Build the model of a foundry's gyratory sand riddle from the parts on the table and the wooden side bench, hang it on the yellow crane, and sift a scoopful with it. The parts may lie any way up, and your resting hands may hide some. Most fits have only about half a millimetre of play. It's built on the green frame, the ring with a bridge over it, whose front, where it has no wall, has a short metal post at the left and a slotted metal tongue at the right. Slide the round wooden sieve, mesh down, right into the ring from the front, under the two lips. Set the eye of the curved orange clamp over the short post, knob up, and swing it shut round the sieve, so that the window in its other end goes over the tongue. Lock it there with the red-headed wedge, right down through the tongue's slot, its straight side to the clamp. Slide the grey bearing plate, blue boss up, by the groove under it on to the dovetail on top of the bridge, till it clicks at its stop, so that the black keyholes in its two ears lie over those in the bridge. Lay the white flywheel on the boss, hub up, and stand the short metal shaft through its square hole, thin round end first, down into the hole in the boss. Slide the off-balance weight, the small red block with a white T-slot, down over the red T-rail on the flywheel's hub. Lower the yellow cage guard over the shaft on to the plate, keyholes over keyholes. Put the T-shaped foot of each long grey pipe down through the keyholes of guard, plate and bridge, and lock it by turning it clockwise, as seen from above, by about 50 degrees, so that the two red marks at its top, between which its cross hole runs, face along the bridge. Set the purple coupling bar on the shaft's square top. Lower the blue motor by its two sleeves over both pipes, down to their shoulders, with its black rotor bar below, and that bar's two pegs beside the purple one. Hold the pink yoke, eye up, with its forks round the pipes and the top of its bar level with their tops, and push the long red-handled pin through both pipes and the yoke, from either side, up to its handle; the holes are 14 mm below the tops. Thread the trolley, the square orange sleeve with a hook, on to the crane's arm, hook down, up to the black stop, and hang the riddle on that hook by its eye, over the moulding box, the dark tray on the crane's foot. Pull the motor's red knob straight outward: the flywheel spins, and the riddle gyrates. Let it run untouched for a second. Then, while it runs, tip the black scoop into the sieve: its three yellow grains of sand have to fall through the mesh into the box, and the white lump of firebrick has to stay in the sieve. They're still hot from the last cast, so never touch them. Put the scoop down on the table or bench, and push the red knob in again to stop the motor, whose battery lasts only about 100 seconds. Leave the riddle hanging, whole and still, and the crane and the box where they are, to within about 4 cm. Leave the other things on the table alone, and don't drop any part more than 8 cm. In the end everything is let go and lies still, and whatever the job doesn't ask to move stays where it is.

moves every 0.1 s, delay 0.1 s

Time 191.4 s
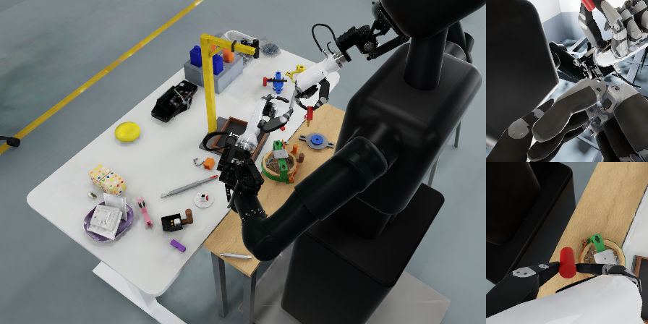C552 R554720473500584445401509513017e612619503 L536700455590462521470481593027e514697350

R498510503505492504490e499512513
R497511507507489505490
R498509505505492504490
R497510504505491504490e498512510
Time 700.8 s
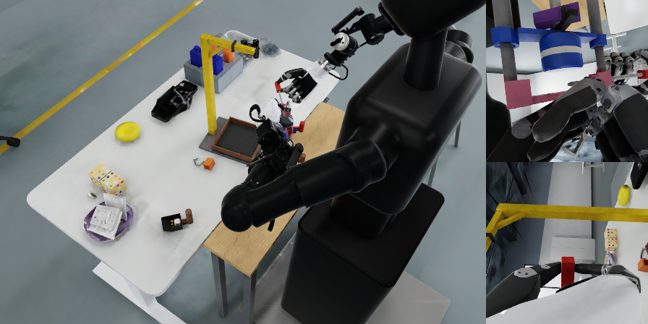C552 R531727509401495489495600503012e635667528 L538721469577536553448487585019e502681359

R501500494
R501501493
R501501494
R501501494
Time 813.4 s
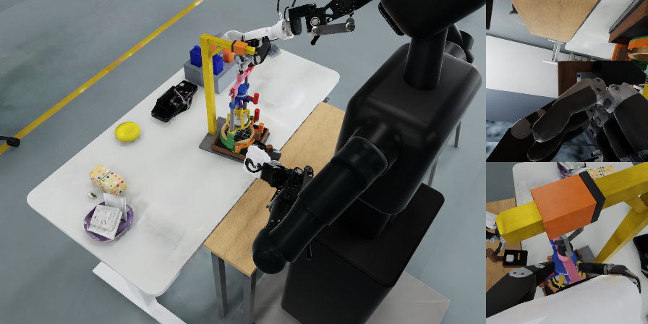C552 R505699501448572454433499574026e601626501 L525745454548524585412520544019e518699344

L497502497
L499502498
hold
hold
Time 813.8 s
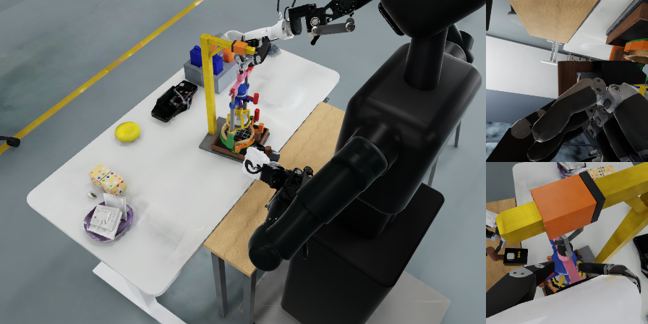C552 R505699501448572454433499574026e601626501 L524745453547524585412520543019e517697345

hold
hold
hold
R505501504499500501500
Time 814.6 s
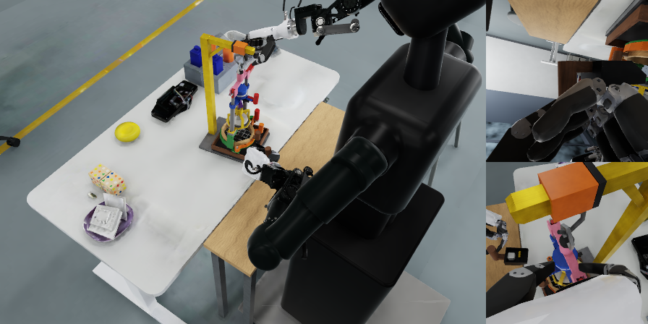C552 R508699503445569452433498575026e605626505 L524746453546524585412520542019e516697345

R514503510496501503500
R513503511497502503500
R512504509496502504500
R513506508495501505500
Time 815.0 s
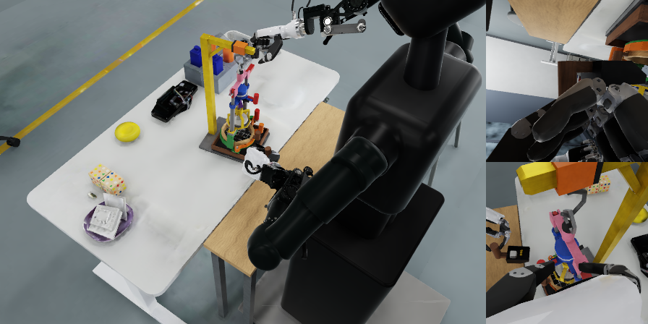C552 R513699507441563450434498575026e610627509 L524746453546524585412520542019e516697345

R515508508495502505500
R515508509495502505500
R514508508496502504500
R509506507497502502500
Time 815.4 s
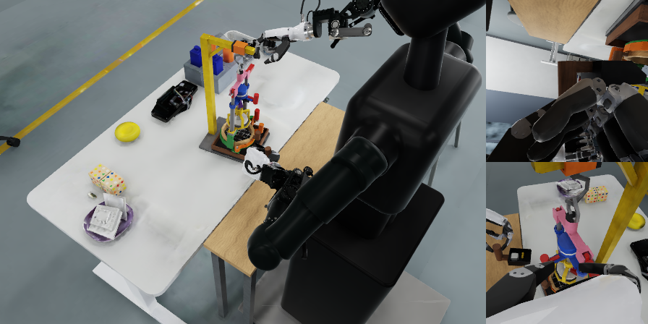C552 R518701509436555447435498576026e615631515 L524746453546524585412520542019e516697345

R507508501496501503500e509515512
R507511498495501506500e508521515
R510518499494503505500
R509518498494503505500
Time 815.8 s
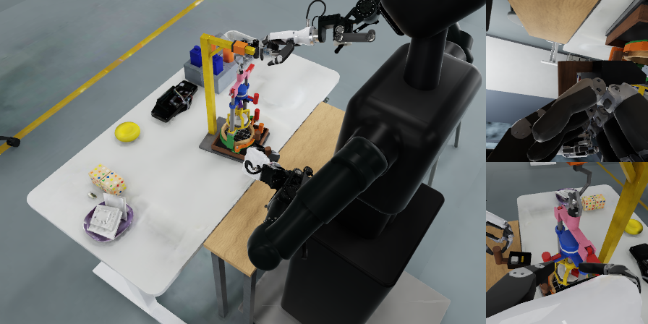C552 R521704509431548445437498577026e618636519 L524746453546524585412520542019e516697345

R505516495494502505500
R503517493495501503500
R501516491496501503500
R502517495496503503500e529570520
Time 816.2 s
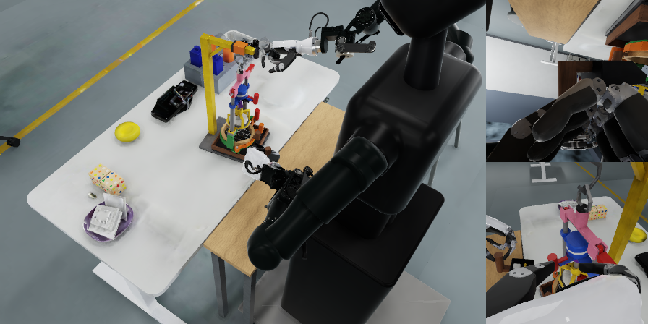C552 R521706505428538442436497577026e620646523 L524746453546524585412520542019e516697345

R509529503494506500500e524564512
R510533499494504499500
R505522495496502500500
R501515494497501500500
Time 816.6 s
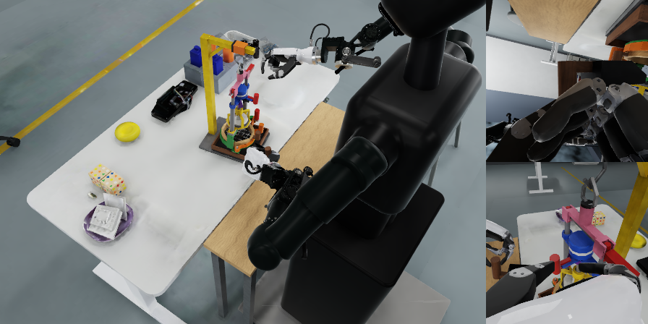C552 R521712503424532443439498579026e627667527 L524746453546524585412520542019e516697345

R500512494497501501500
R499510494498501501500e504525497
R501513494497501500500
R501513494
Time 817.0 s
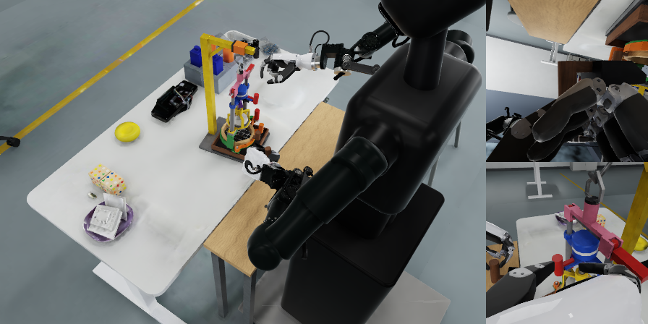C552 R521715501423529443440498580026e628676526 L524746453546524585412520542019e516697345

R499508496498501501500
R499505496e505520495
R501508496498501501500e506520495
R502511496
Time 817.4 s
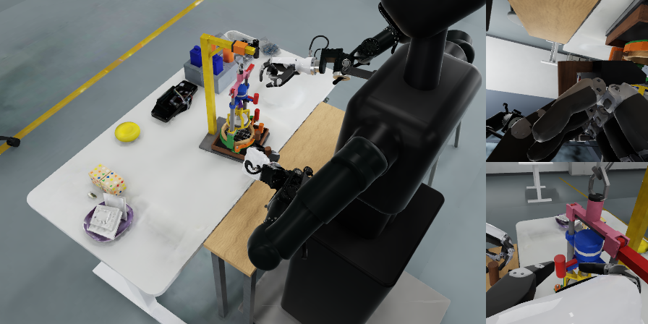C552 R520717499422526443441499580026e629681525 L524746453546524585412520542019e516697345

R500507497
R499504497e504516494
R499505497499500501500e507520493
R502512496
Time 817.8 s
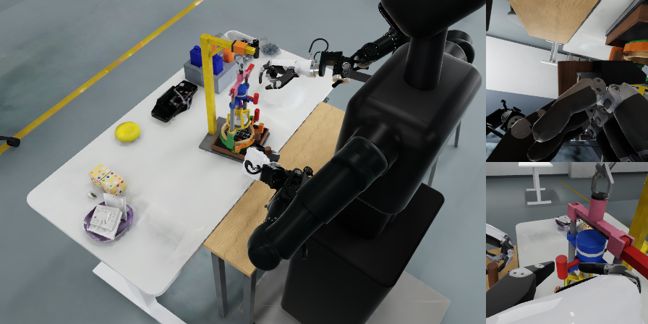C552 R519718498422525443441498581026e630686524 L524746453546524585412520542019e516697345

R501508496498500500500
R499504497
R499505498499501501500e506519491
R499504497e508523489
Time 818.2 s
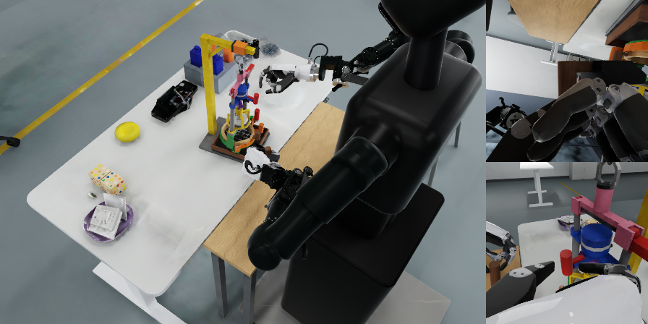C552 R519719497421523443441499581026e630690522 L524746453546524585412520542019e516697345

R503513494497501499500
R502507497
R501503500
hold
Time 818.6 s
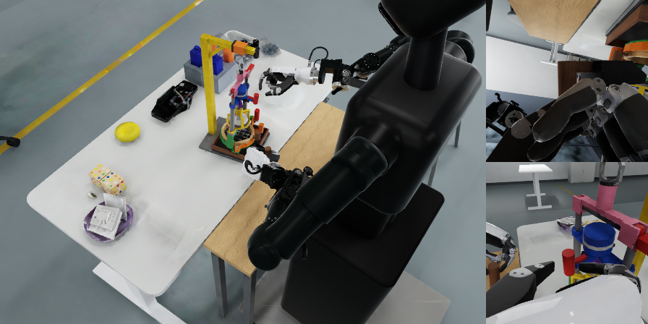C552 R519722495421521443441500581026e632696519 L524746453546524585412520542019e516697345

hold
R497501499
R495502498
R495502496
R496501497e501514491
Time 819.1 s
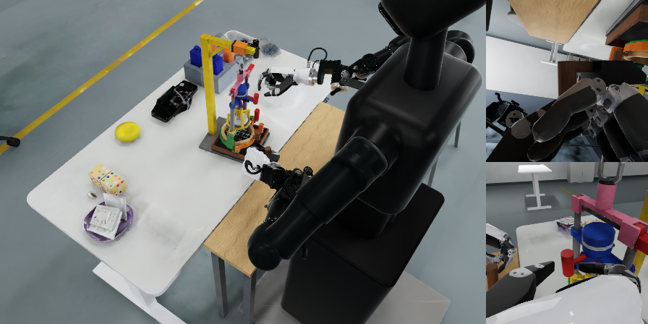C552 R518722495421521443442500581026e631697518 L524746453546524585412520542019e516697345

R496501497e503516489
R498508495
R497505496
R497502497500499500500
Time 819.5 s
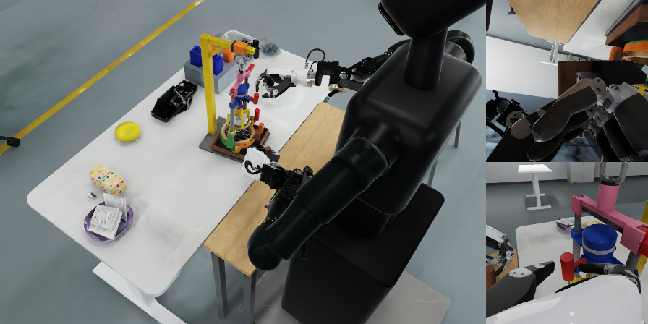C552 R516722494421521443442500581026e631701515 L524746453546524585412520542019e516697345

R497501497e501511492
R497501498e502512490
R499506496
R497504497
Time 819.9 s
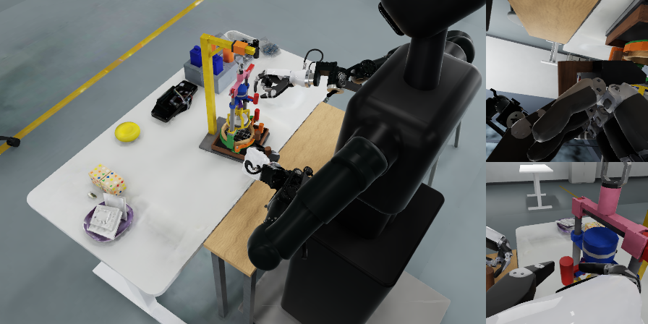C552 R515723493421521442441499581026e631704513 L524746453546524585412520542019e516697345

R496502497
R496501497
R496501497e499509492
R497501498e500510491
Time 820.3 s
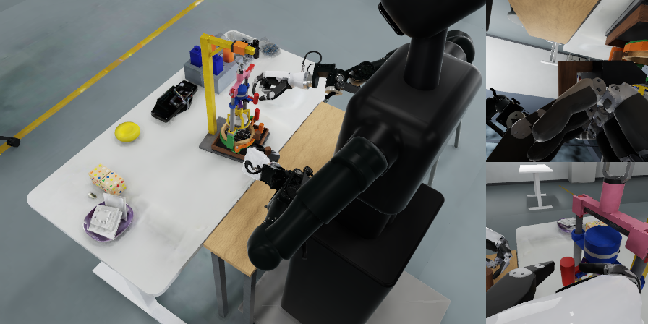C552 R514723492421521442441499581026e630705512 L524746453546524585412520542019e516697345

R500504496498500499471
R501502499499500499471
R501501500500500500488
R500501500500500500488
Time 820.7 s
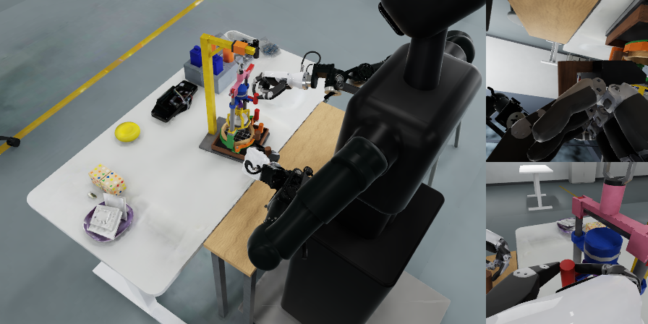C552 R513723492421521442441500581015e629707510 L524746453546524585412520542019e516697345

R500501500500500500489
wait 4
R502501499
R504501499
R505501498
R505501498
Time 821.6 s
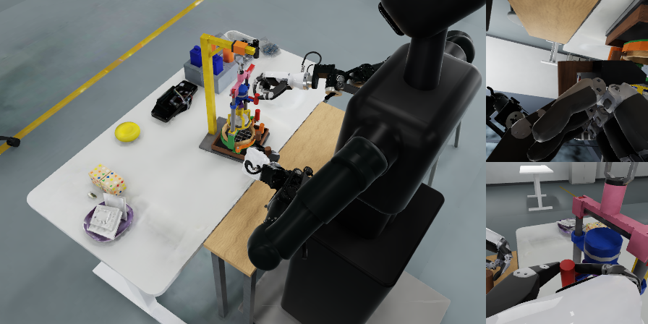C552 R514723491421521442441500581015e630707510 L524746453546524585412520542019e516697345

R505501498
R505501498e506506494
R505501498e506508493
R505502496
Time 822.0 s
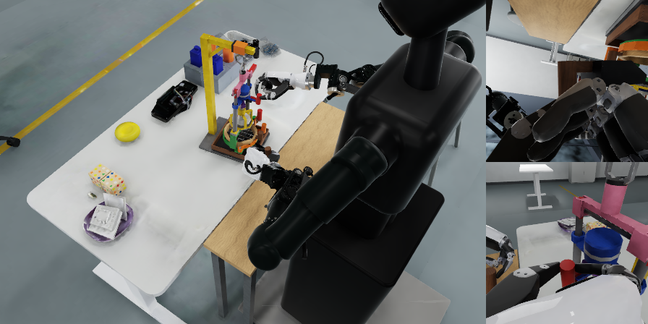C552 R516723491421521443441499581015e632708509 L524746453546524585412520542019e516697345

R505502496
R505502497
R505502498
R505502498
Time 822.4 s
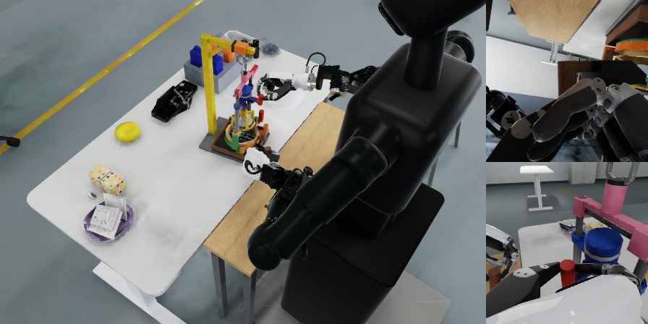C552 R517723490421521442441500581015e634709508 L524746453546524585412520542019e516697345

R505502498
R505502497e506506494
R505502497e506507493
R505503496
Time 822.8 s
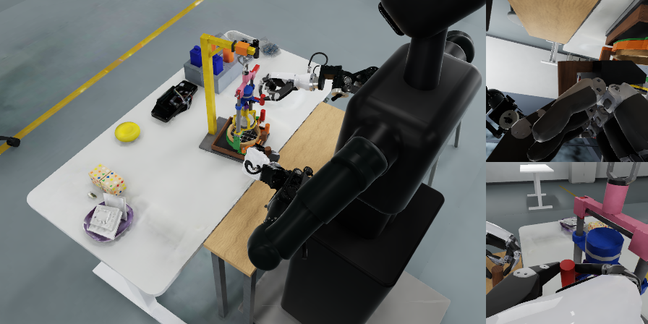C552 R519723490421521443441499581014e635710508 L524746453546524585412520542019e516697345

R505503496
R506502497
R506502497
R505502498
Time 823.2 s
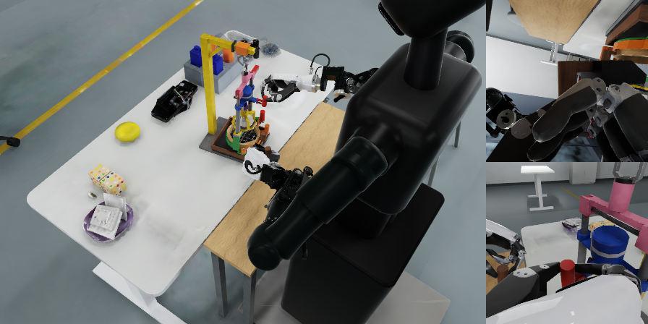C552 R520723488421521442441500581014e637711507 L524746453546524585412520542019e516697345

R503502499
R502502499e502503496
R501502499e502503496
R501502498
